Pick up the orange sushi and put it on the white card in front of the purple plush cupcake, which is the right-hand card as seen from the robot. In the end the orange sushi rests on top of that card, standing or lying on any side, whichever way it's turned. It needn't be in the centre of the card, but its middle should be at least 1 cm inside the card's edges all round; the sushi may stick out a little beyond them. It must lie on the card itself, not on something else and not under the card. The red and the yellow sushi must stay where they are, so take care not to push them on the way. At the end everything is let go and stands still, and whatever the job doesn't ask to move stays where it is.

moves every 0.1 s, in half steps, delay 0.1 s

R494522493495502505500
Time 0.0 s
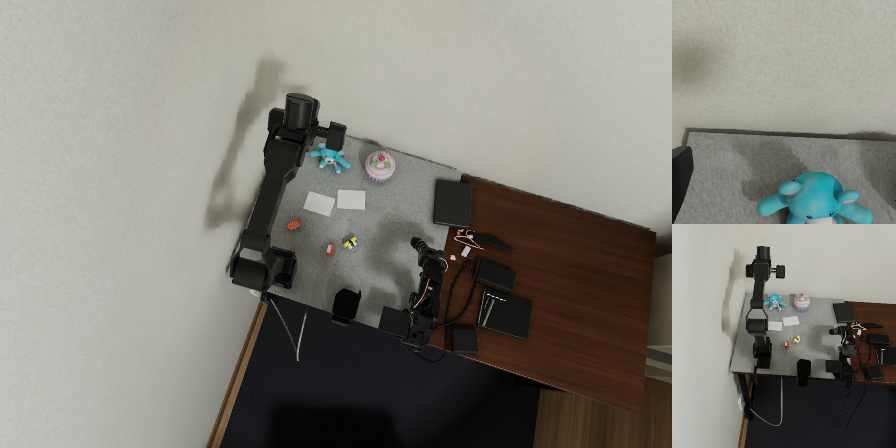C573 R484727389521565573596499473086

R477576472478506520500
R457640440457514535500
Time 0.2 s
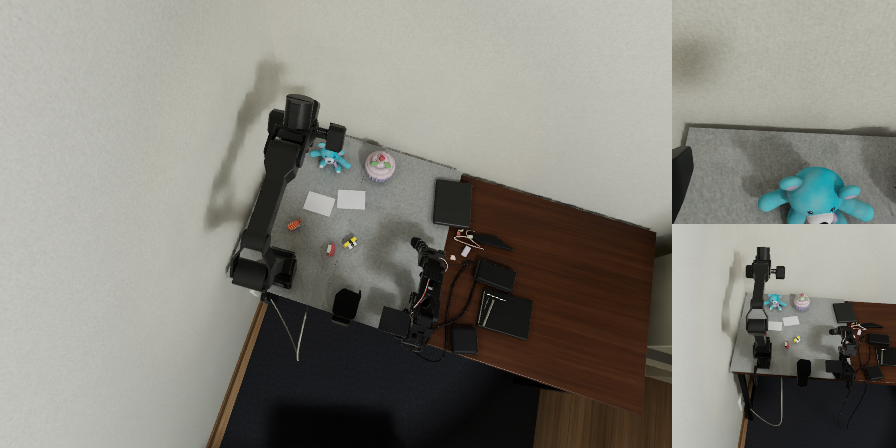C573 R483730388520568571596500473086

R439686399441524545500
R433698362428532544500
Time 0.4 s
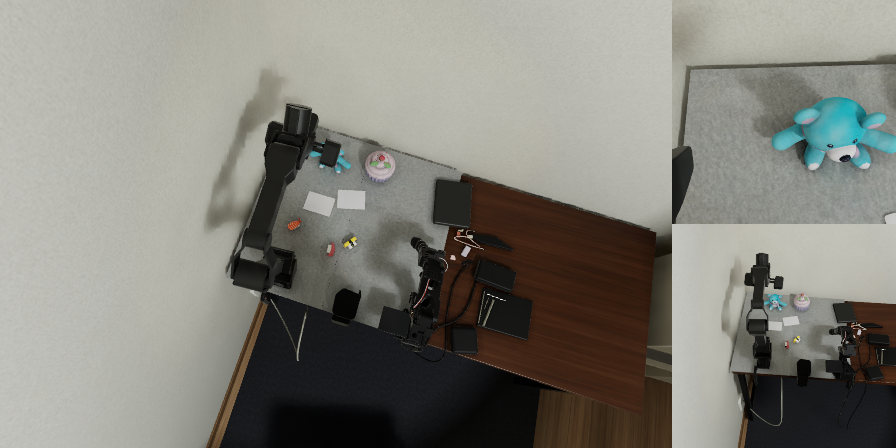C573 R479746380514581557594508466086

R433680337424536536500
R444646332428534525500
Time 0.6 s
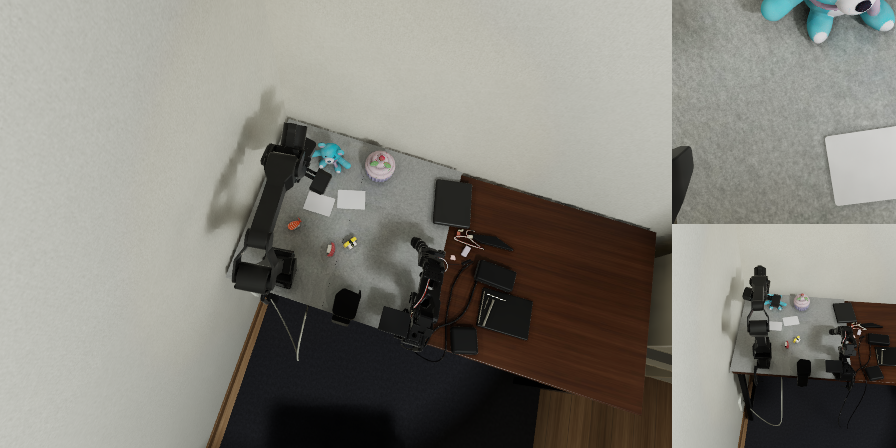C573 R471765365506594533588510453086

R458604356442530516500
R476558405463518509500
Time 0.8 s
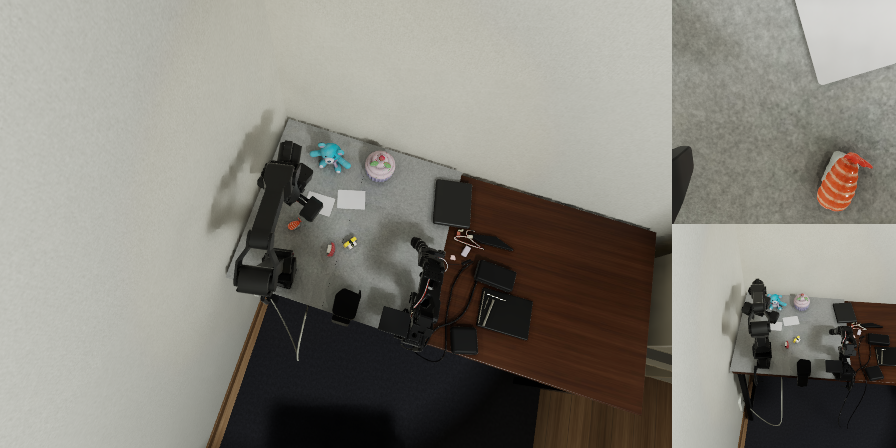C573 R467776352502599513582506443086

R491520461484508504500
R499502494
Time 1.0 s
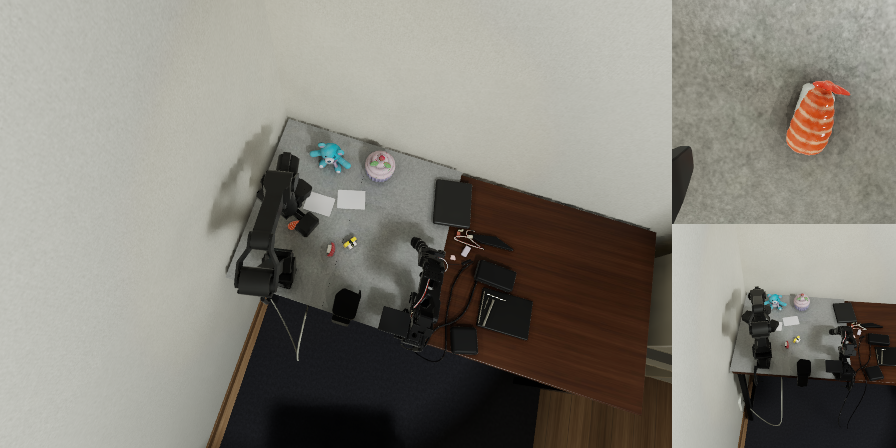C573 R464783340500600498577499437086

hold
hold
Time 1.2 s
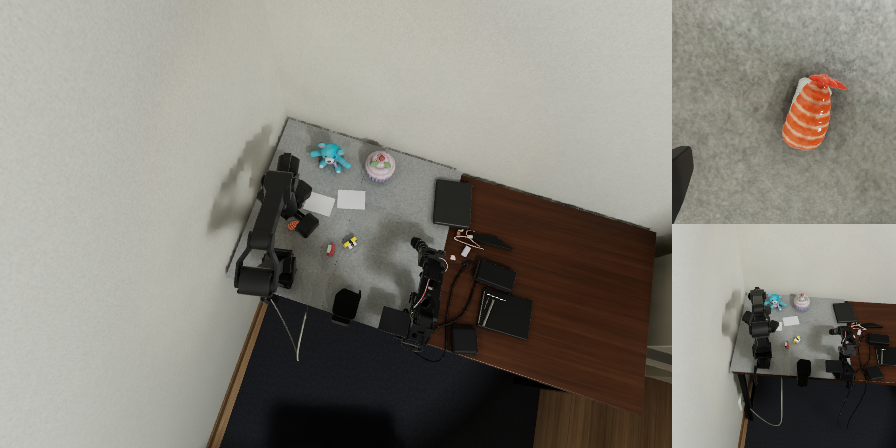C573 R464783340500600497577498437086

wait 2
R502508500502508500493
R506518499502516500493
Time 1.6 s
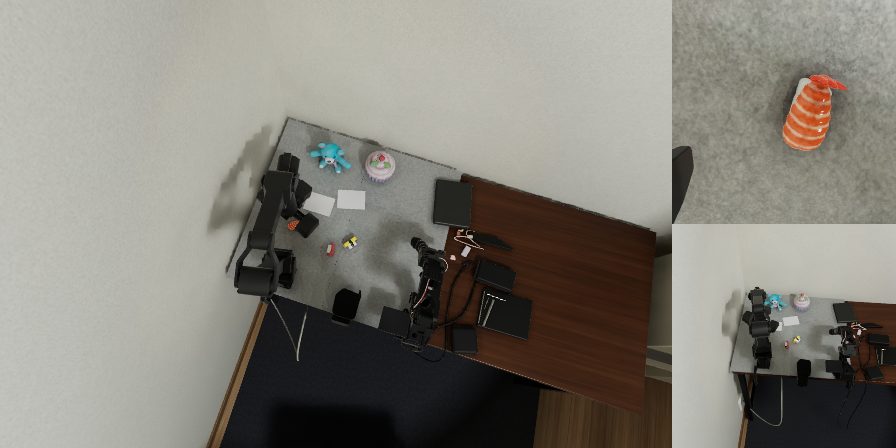C573 R464783340500600497577498437086

R505522497500520500491
R505522497500522500495
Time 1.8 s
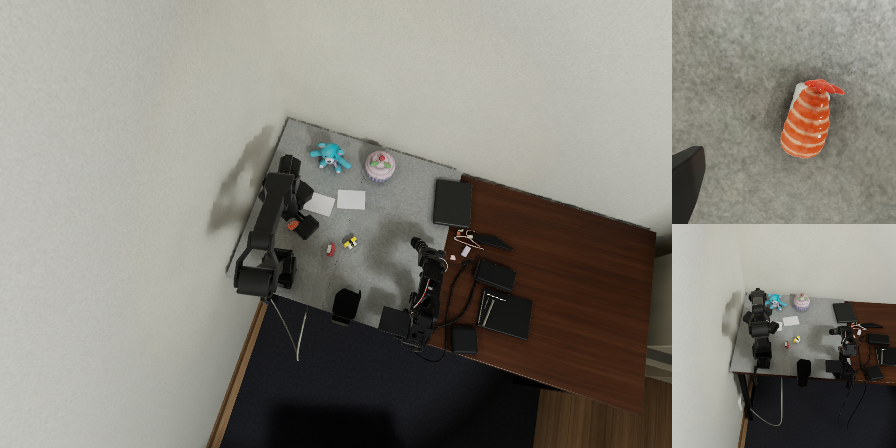C573 R465785339500600498573499432076

R503524497500522500489
R501524498500520500500
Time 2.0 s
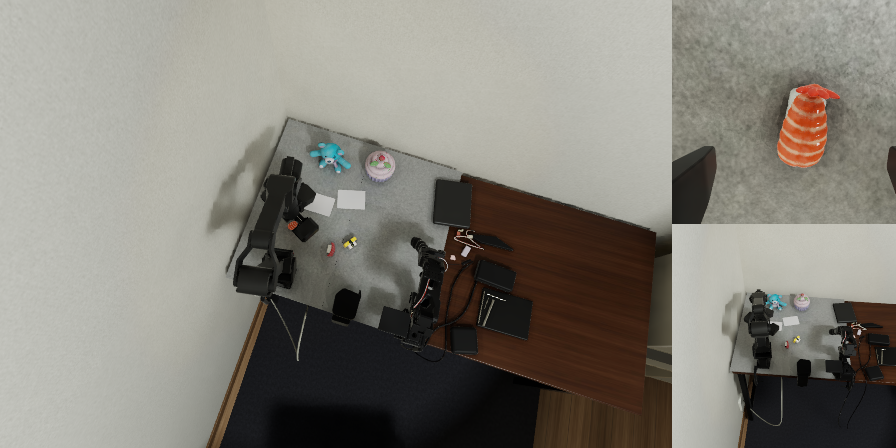C573 R465787339500600498568499426069

R501524498498520500489
R501524498498520500500
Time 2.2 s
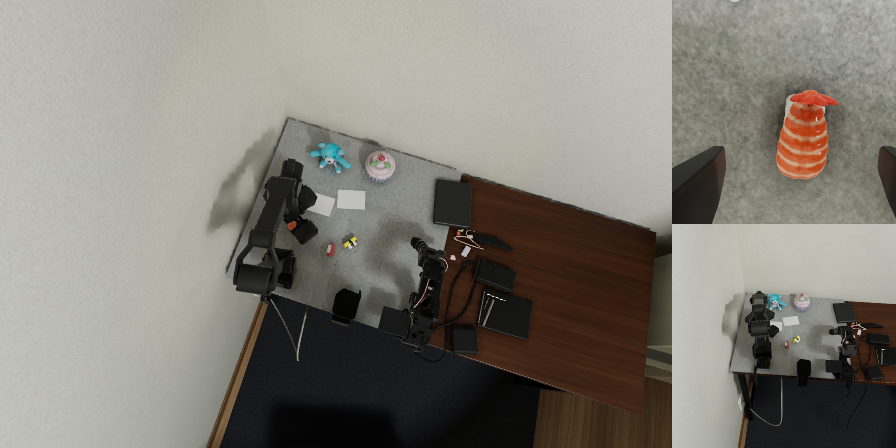C573 R465789339499600498563499422061

R502522500500512500489
R500522500
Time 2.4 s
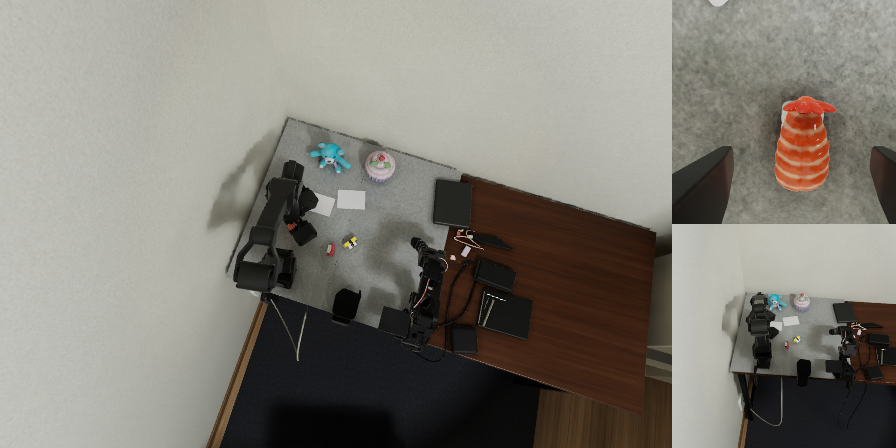C573 R465791339499600497558498419054

R500516498
R500510500500500500496
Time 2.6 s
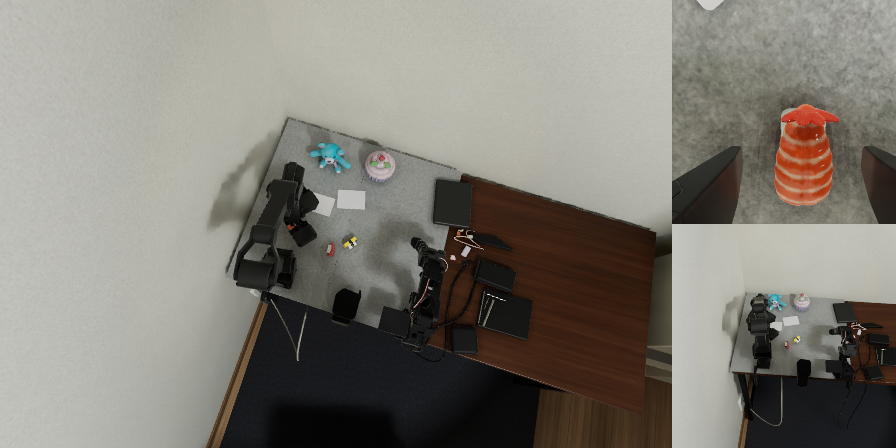C573 R465793339499600498556499417047

R500510498500500500494
R500508498500500500460
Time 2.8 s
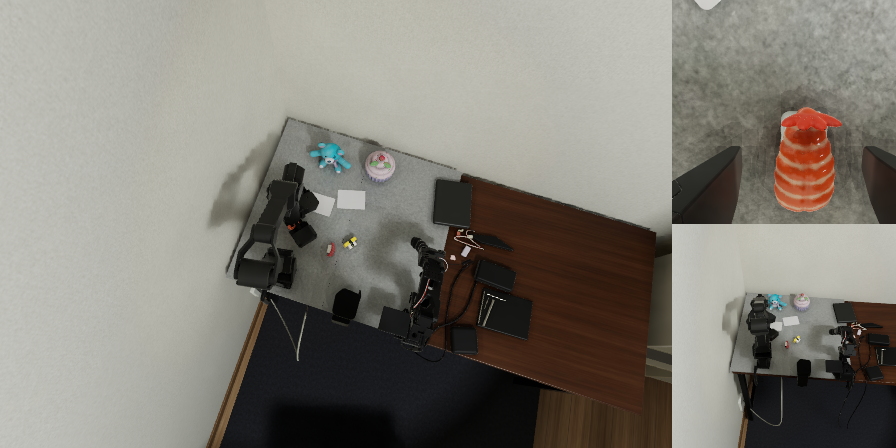C573 R465795339499600498557499418044

R500504498500500500460
R500500500500500500469
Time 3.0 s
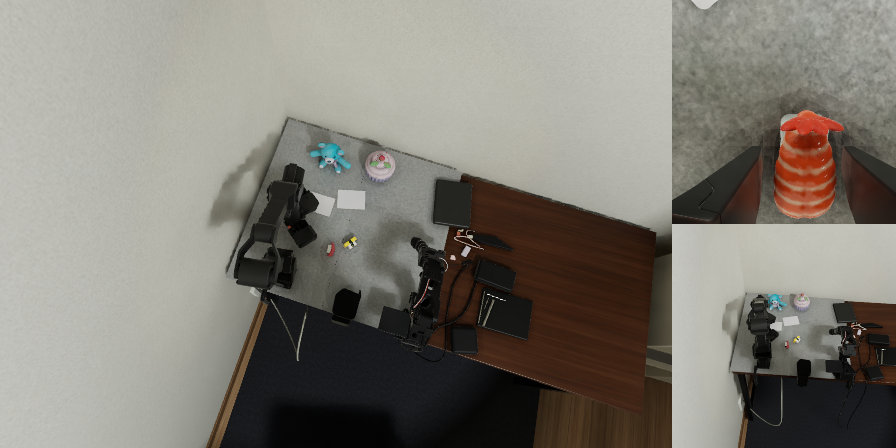C573 R465795339499600498557499418025

R500500500500500500483
R500500500500500500483
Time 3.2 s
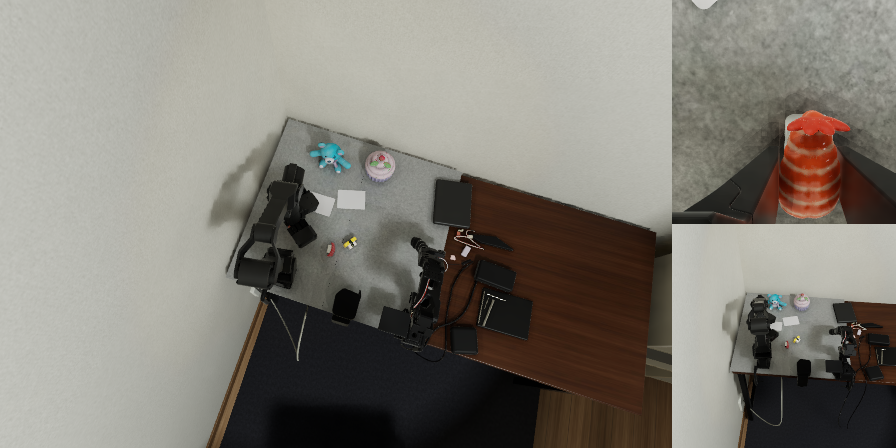C573 R465795339499600498557499418018

R500500500500500500483
R500490500
R502480500
R504474501
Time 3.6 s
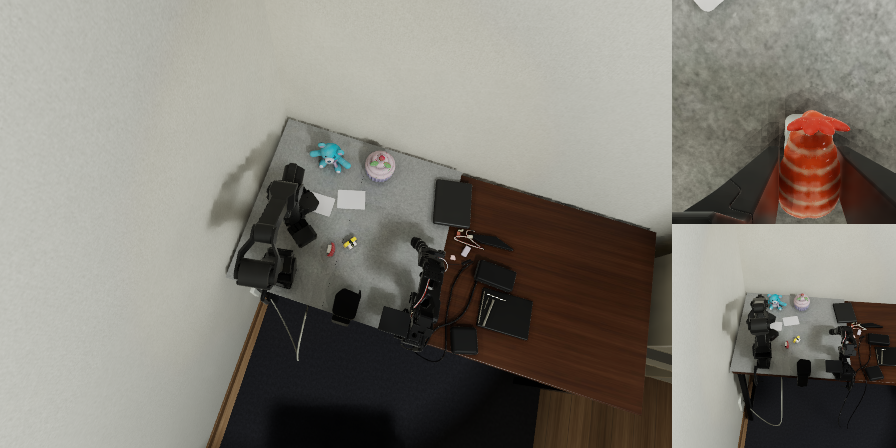C573 R465795339500600499557499418018

R504474501
R507474504
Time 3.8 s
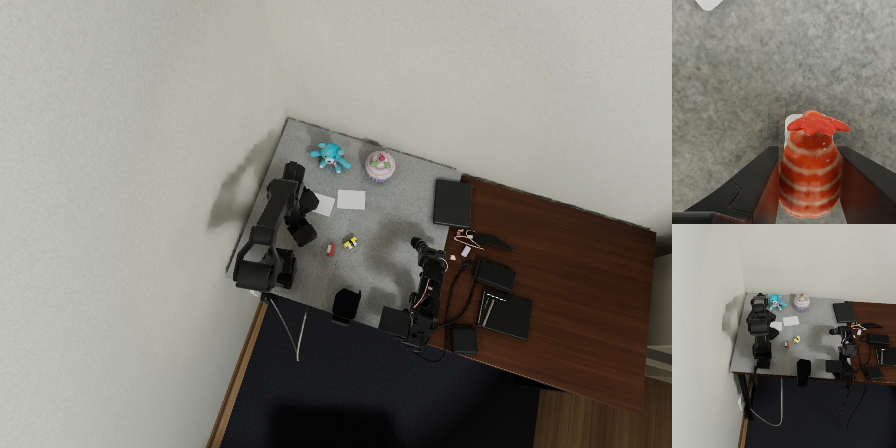C573 R466792339499600498557498418018

R510476506
R507486503
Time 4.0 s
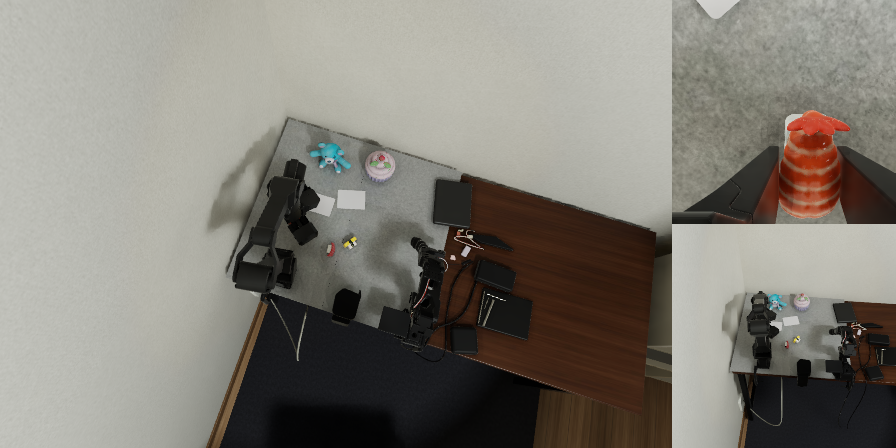C573 R466790339499600498557499418018

R502494501
hold
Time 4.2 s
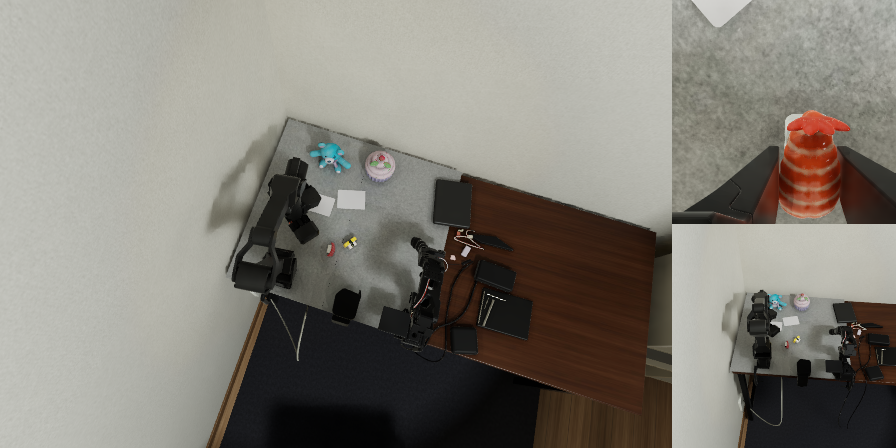C573 R467788339499600498557499418018

hold
R503498505
R514494515500496500490
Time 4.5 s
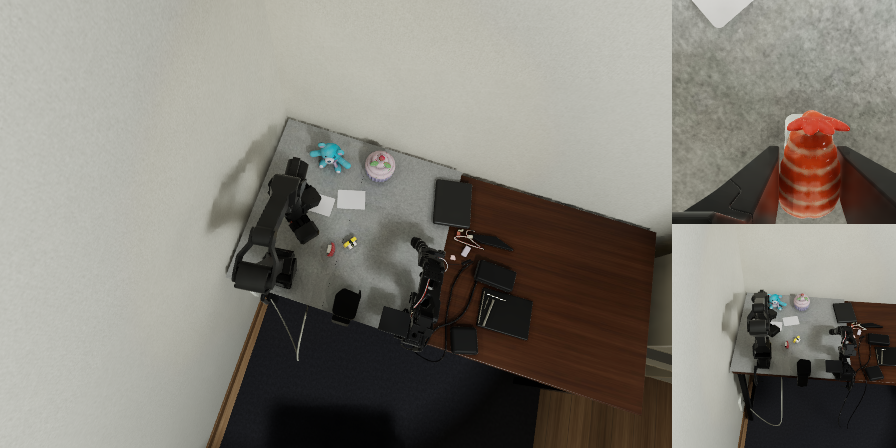C573 R467788340499600498557499418018

R530492530500492500490
R549490542500486500490
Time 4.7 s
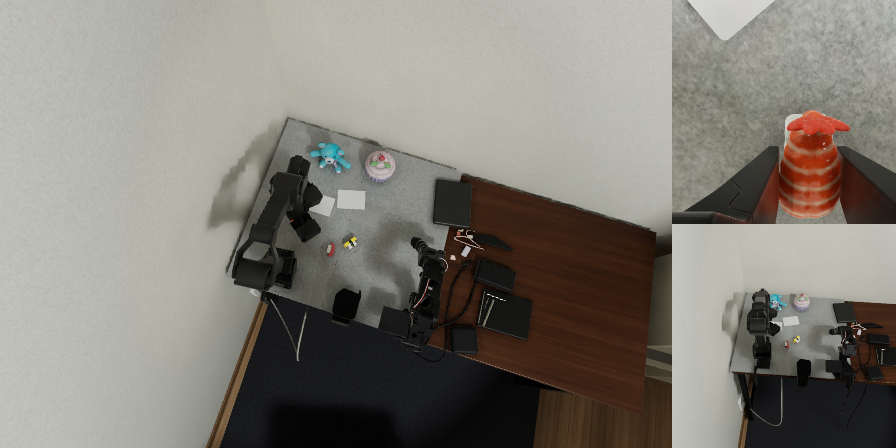C573 R468788341499600498557499418018

R566492552500484500490
R579496556500482500490
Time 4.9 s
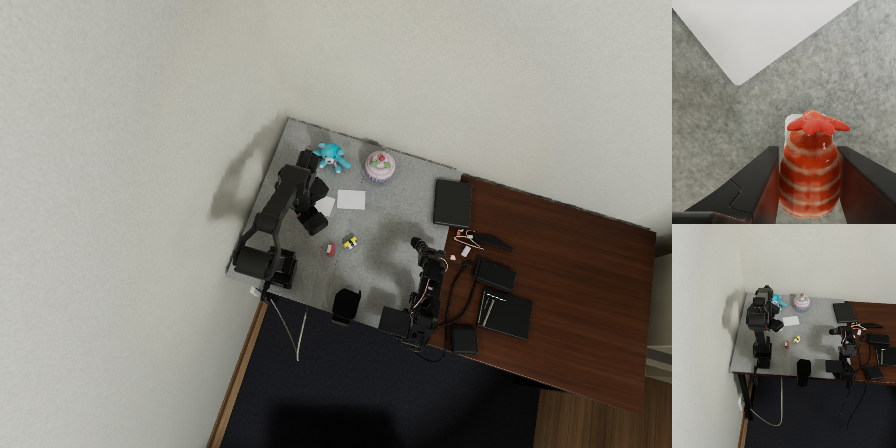C573 R474786346499600498562499421018

R590500553500480500490
R601506546500480500490
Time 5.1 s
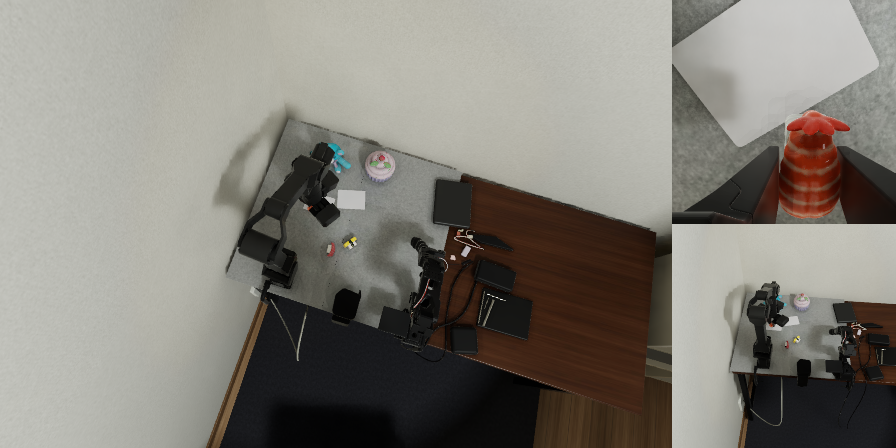C573 R483786352499600497567499426018

R605512537500480500490
R599516526500482500490
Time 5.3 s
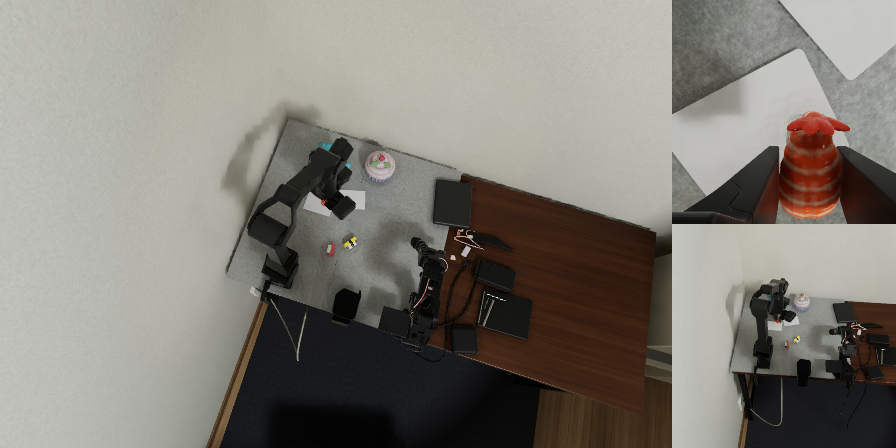C573 R493787356499600497572499431018

R586516517500484500490
R568516509500488500490
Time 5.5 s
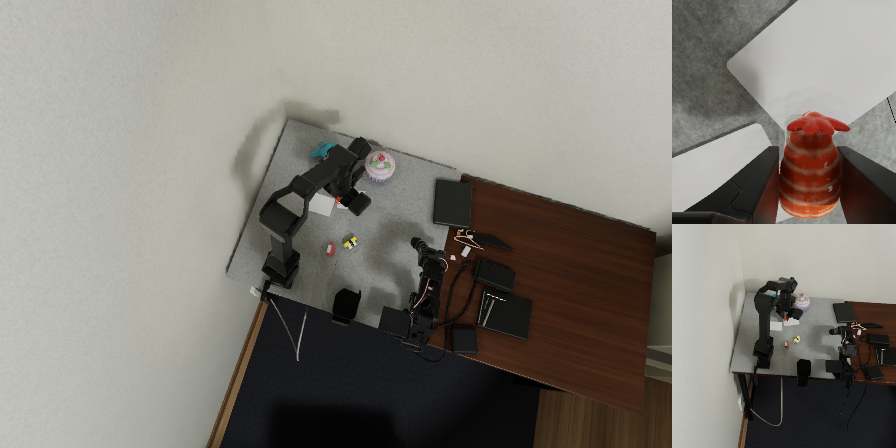C573 R502789358498600497576500435018

R542510505500494500490
R516506500
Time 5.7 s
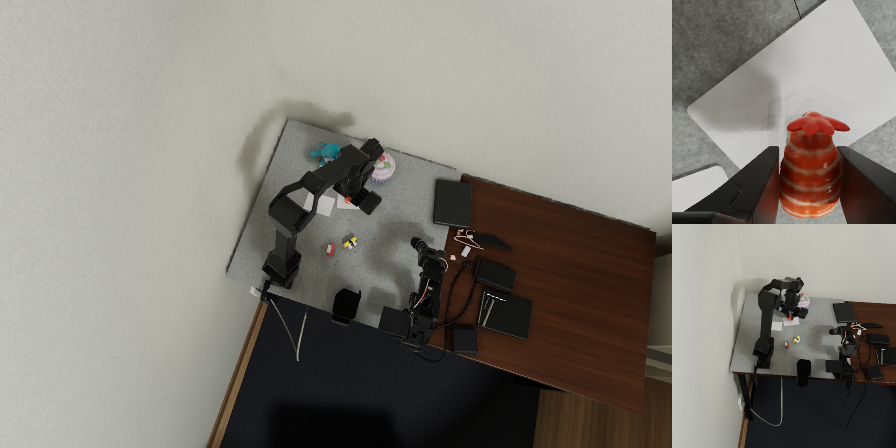C573 R509791359498600497578500438018

hold
hold
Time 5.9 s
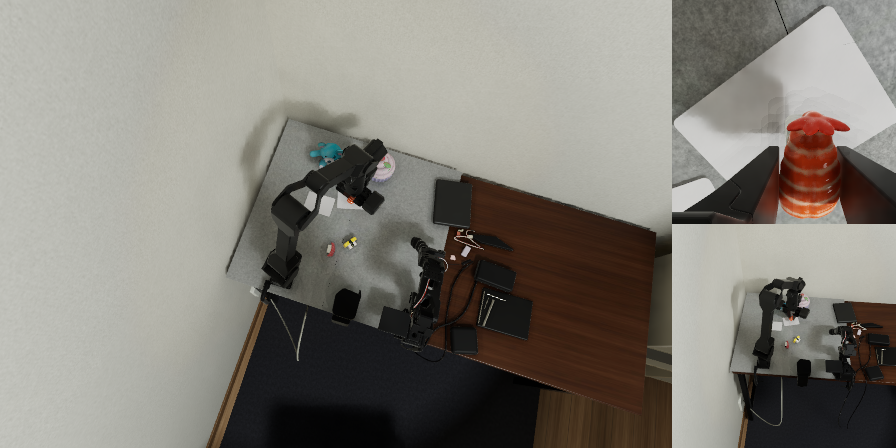C573 R510791359498600497579500438018

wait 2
R500504500
R500508500
R500510500
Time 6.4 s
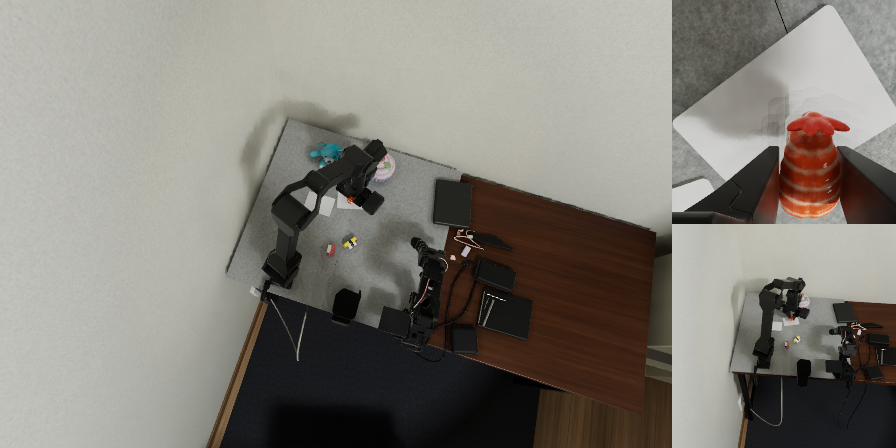C573 R510792359498600497579500438018

R500510500
R500508500
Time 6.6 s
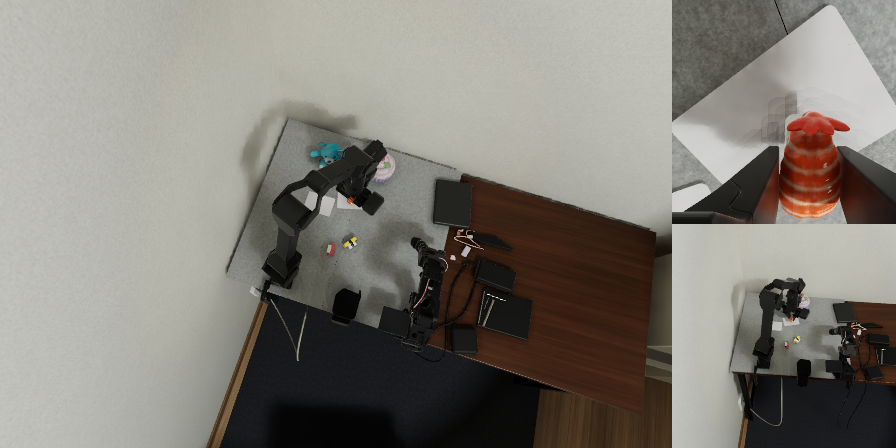C573 R510793359498600497579500438018

R500506500
R500506502
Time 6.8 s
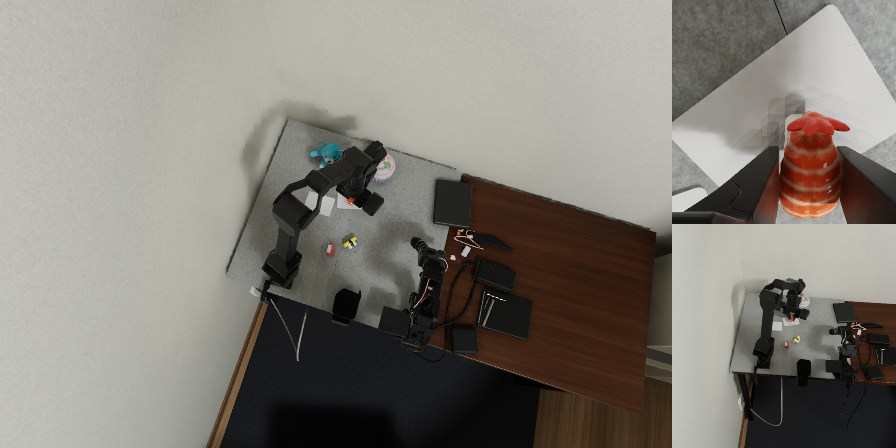C573 R510793359498600497579500438018

R499510502
R498508500
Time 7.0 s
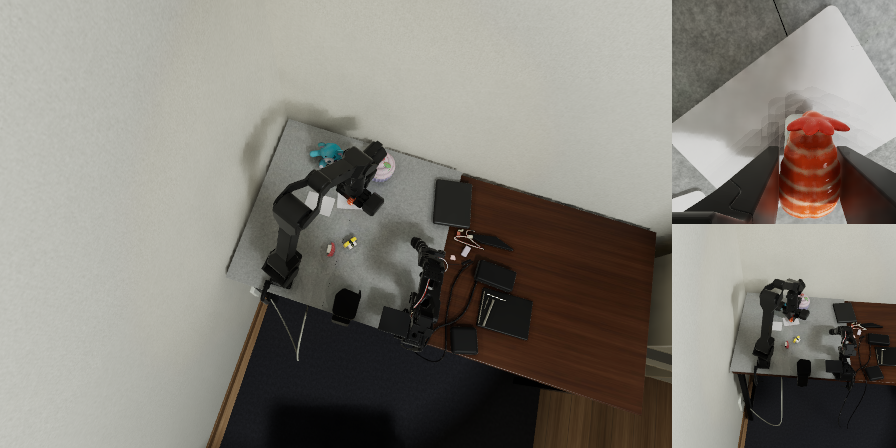C573 R510794359498600497579500438018

hold
hold
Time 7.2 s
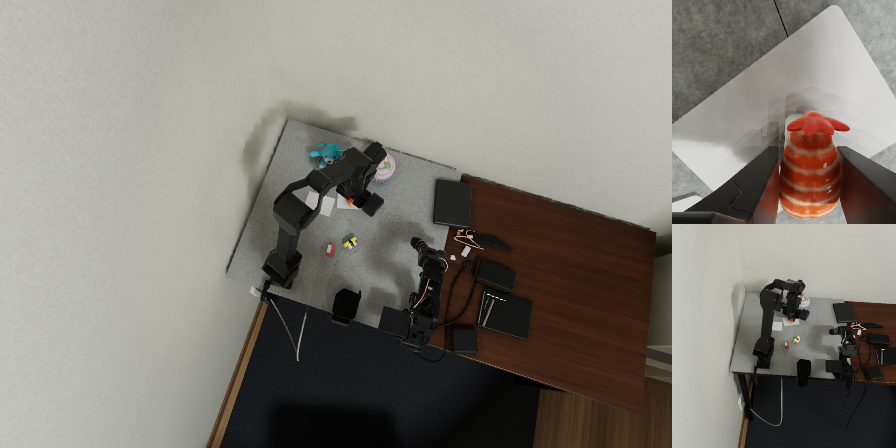C573 R510795359498600497579500438018

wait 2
R500500500500498500523
R500500500500498500523
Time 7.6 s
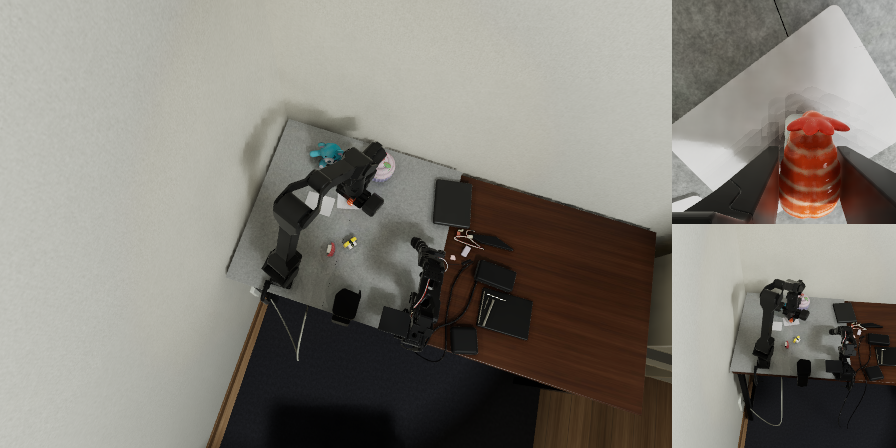C573 R510795359498600497579500438018

R500500500500500500521
R502498501
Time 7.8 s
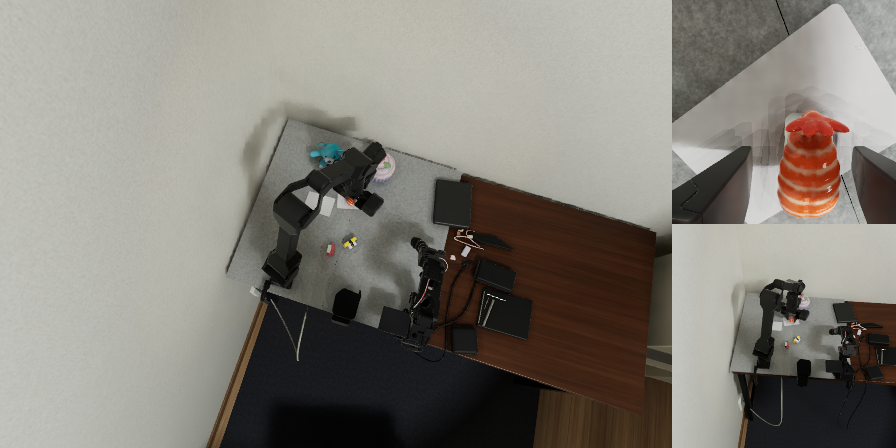C573 R510795359498600497579500438041

R500492500
R502486500
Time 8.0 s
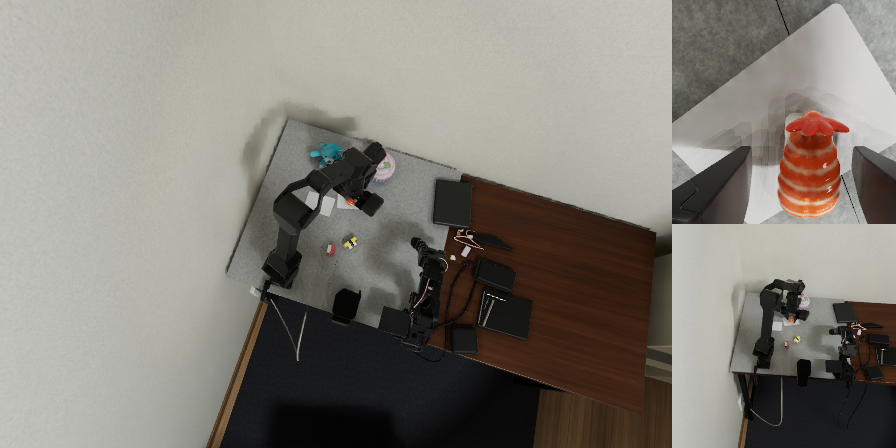C573 R510795359498600497579500438039

R500478502
R500472502
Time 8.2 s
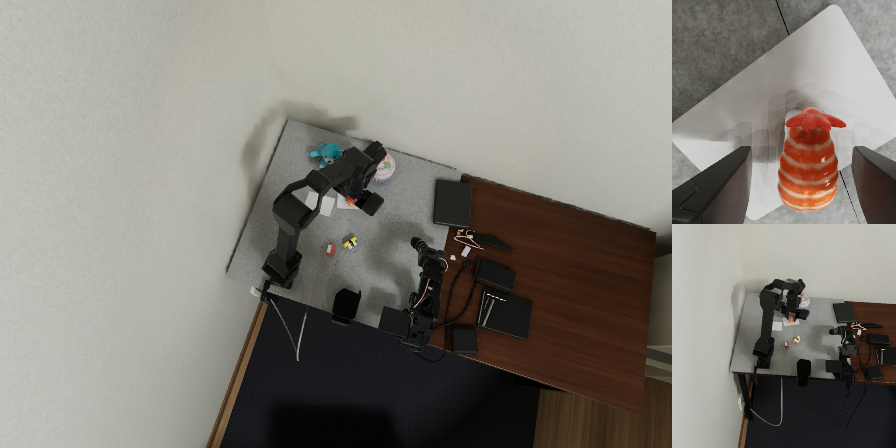C573 R510793359498600497579500438039

R500470500500500500512
R502470500500500500512
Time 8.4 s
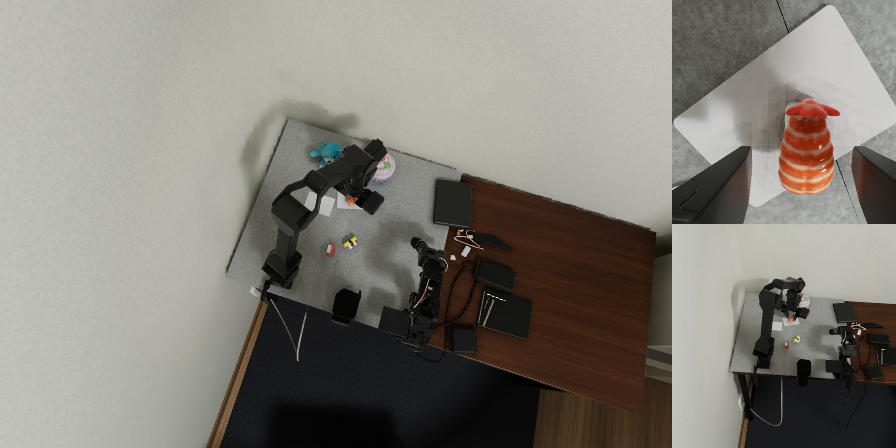C573 R510791359498600497579500438042

R500470502500500500525
R500470502500500498517
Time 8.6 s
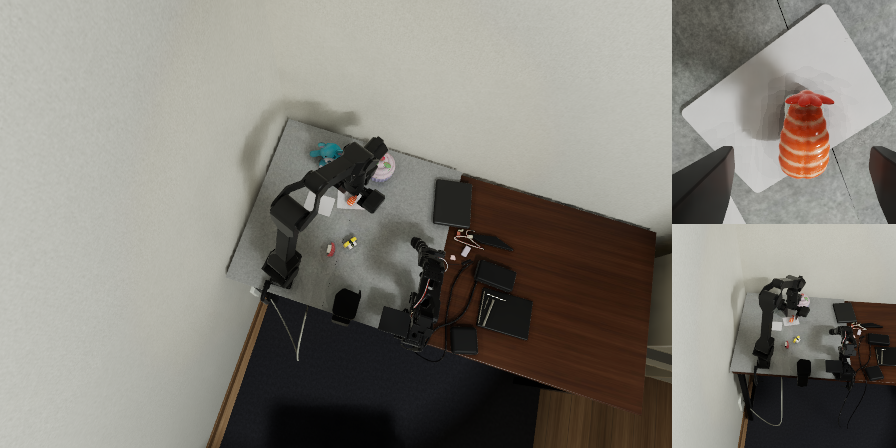C573 R510788359498600497579500438057

R500472502500500498525
R502474500500500500514
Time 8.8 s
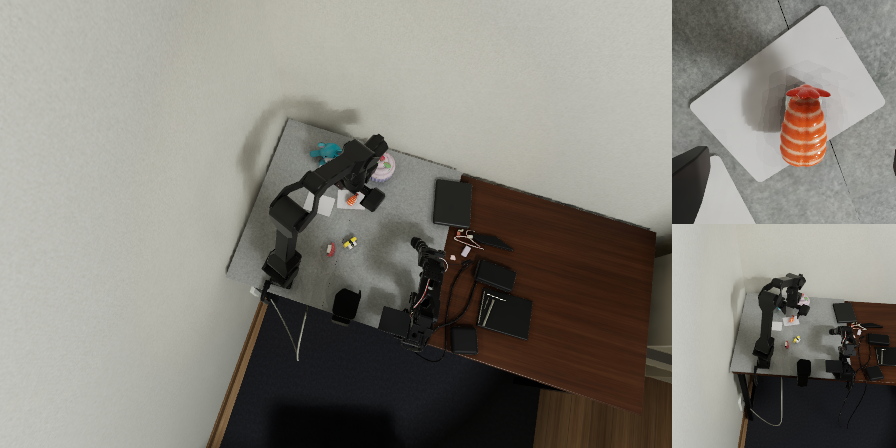C573 R510785360498600497579500439075

R502484500502500500508
R500492500
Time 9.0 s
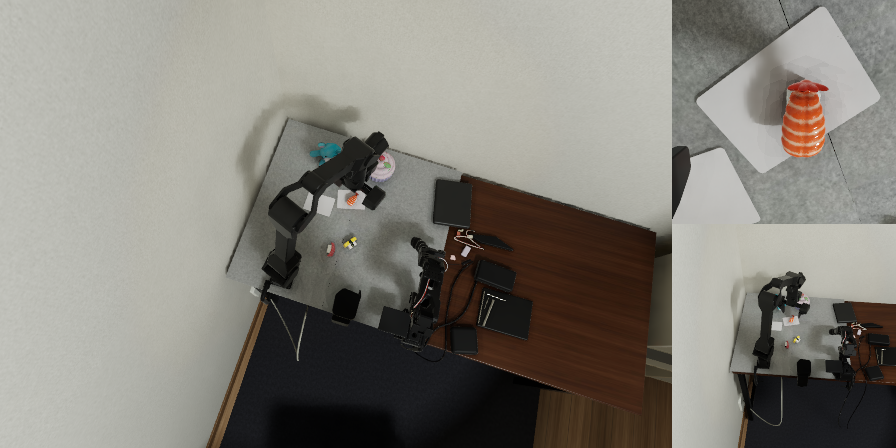C573 R510783360498600497579500438087

hold
hold
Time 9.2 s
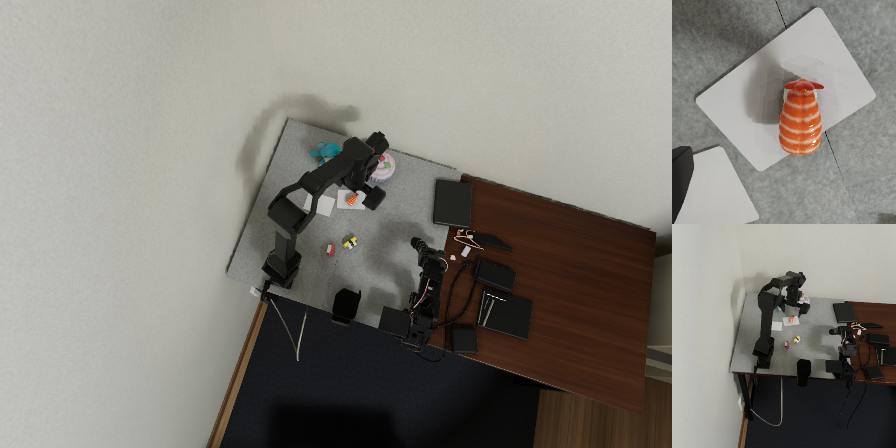C573 R510783360498600497579500438086

hold
hold
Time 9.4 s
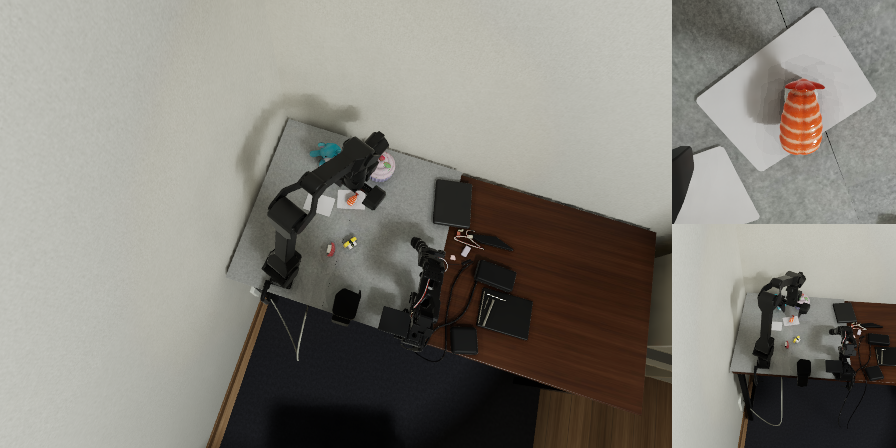C573 R510782360498600497579500438086

hold
hold
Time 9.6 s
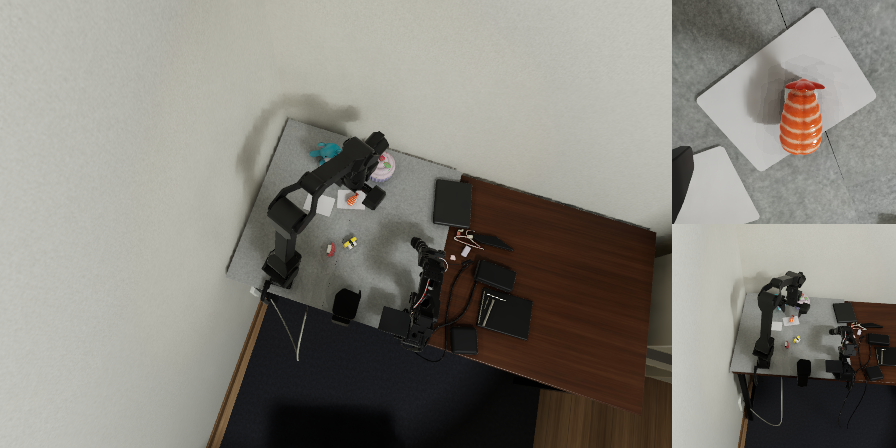C573 R510782360498600497579500438086

hold
hold
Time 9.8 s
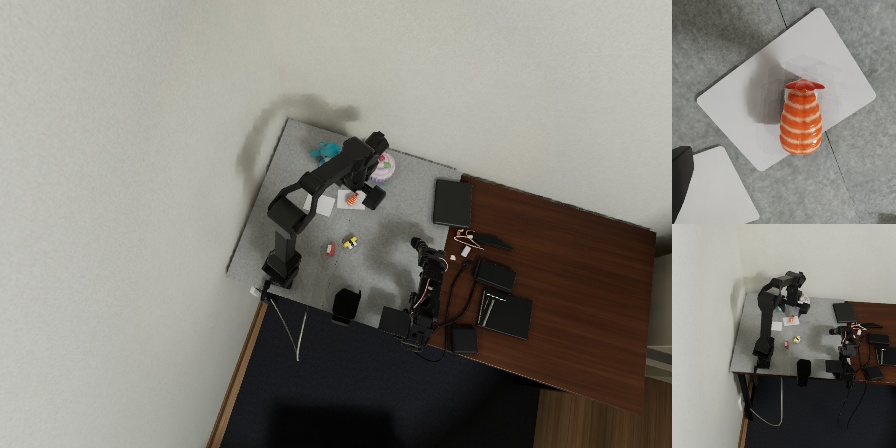C573 R510782360498600497579500438086

hold
hold
